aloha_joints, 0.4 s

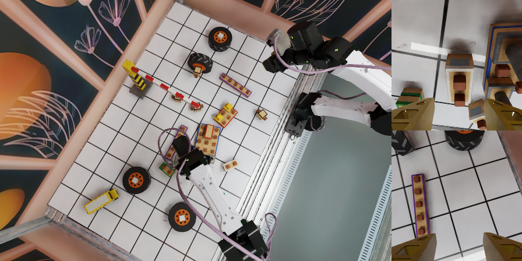R joints -17 54 51 -52 0 0, 240 -376 183, 54 -17 -82, -29 -96 1, 43. L joints -32 114 89 -72 6 -42, 285 109 74, -17 -2 -99, 19 -98 -1, 40. Camera 302 123 924, 8 -16 -98, -89 -46 0
[-0.557, 1.996, 1.552, -1.255, 0.108, -0.738, 0.43, -0.297, 0.942, 0.885, -0.902, -0.002, -0.002, 0.46]

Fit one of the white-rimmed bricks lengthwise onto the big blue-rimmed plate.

[-0.553, 1.992, 1.531, -1.223, 0.119, -0.750, 0.43, -0.297, 0.942, 0.885, -0.902, -0.002, -0.003, 0.46]
